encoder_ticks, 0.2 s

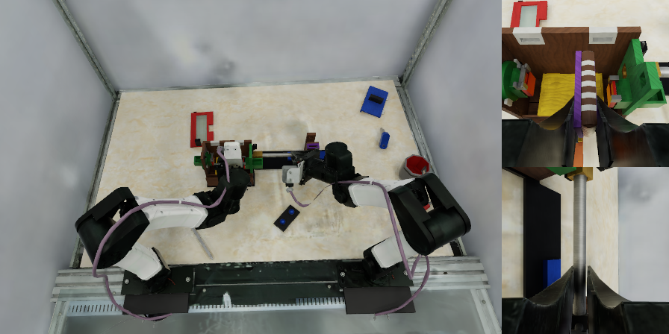R joints 24 84 28 33 -27 -76, 345 -102 107, 56 75 -35, 55 -2 83, 13. L joints -55 85 35 26 -51 -20, 311 82 127, 96 -3 -26, -3 -100 1, 16. Camera -194 7 963, 51 2 -86, -2 -100 -4
2324,3008,2362,2422,1737,1189,13,1418,3021,2448,2341,1470,1822,16

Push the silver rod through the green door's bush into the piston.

2324,3008,2362,2422,1737,1189,0,1432,3051,2437,2407,1479,1846,0
